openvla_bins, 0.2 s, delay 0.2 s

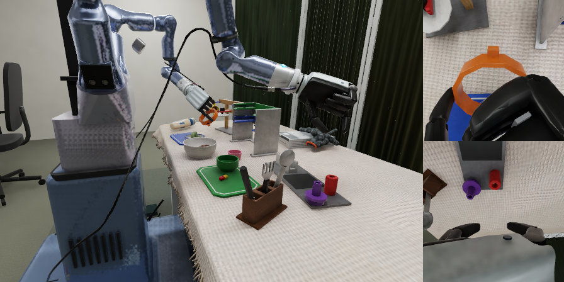R 287 -24 524, 7 97 -23, 99 -4 15, 38, tips -11 68 132, -10 128 139, -16 85 83, -34 84 78, -53 89 76. L -16 -113 1025, 32 79 53, 39 40 -83, 87, tips 20 45 129, 22 146 137, 23 85 77, 39 86 69, 57 92 62. Camera 286, 0 -96 -28

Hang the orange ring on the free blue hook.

128 128 128 128 128 128 106 128 128 128 128 128 128 128 128 128 128 128 128 128 128 128 138 124 130 146 137 107 170 128 128 128 128 128 128 128 128 128 128 128 128 128 128 128
